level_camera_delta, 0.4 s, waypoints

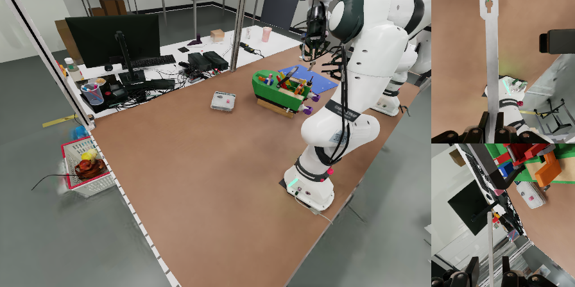R 589 406 929, -92 28 28, 5 78 -62, 29. L 494 365 894, 4 78 -62, 92 -27 -28, 11. Camera 752, 5 74 67, 100 -7 0

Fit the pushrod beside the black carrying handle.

R464506512500500500501 L500500500500500500489
